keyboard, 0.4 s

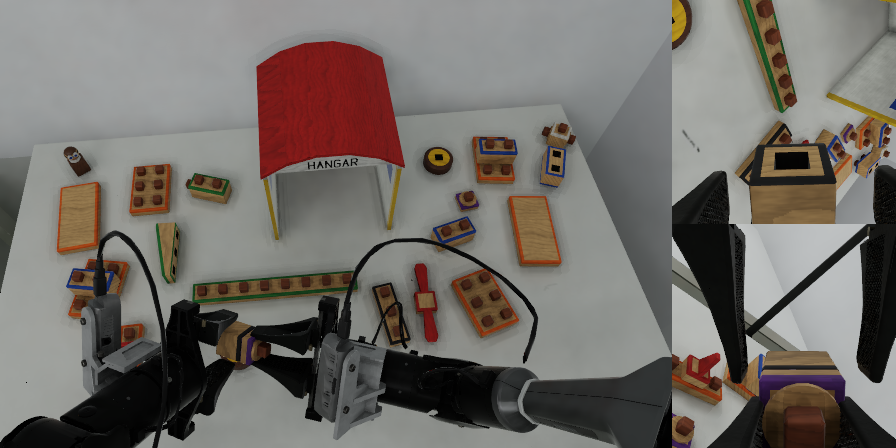R -81 588 185, -97 6 24, 12 -72 68, 31. L -126 575 184, 38 67 64, 11 -72 69, 60. Camera 772, 0 86 51, 100 0 0

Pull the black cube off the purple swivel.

R> x31 L> d4 f8 w6
